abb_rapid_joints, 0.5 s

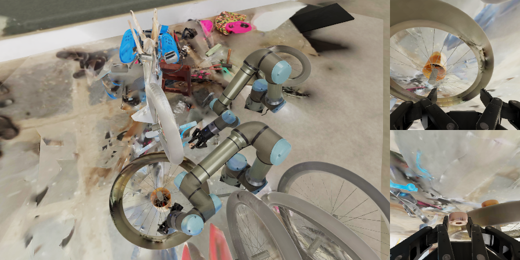R joints 147 -72 120 -187 -103 12, 292 286 177, 57 50 -65, -65 76 1, 39. L joints 152 -91 99 -110 -121 70, 246 763 311, 53 -9 -84, 17 98 1, 87. Camera 9 975 1590, 18 -48 -86, -94 -35 0
T_ROB_R: MoveAbsJ [147.3,-71.7,120.0,-187.3,-102.9,11.7], vmax, fine, tool0;
T_ROB_R: g_MoveTo 38.8;
T_ROB_L: MoveAbsJ [152.4,-91.3,99.5,-109.6,-121.5,70.2], vmax, fine, tool0;
T_ROB_L: g_MoveTo 86.9;

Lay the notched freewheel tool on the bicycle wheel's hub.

T_ROB_R: MoveAbsJ [153.1,-60.9,94.1,-171.7,-107.1,15.0], vmax, fine, tool0;
T_ROB_R: g_MoveTo 0.0;
T_ROB_L: MoveAbsJ [152.3,-91.3,99.5,-109.4,-121.5,70.3], vmax, fine, tool0;
T_ROB_L: g_MoveTo 87.4;
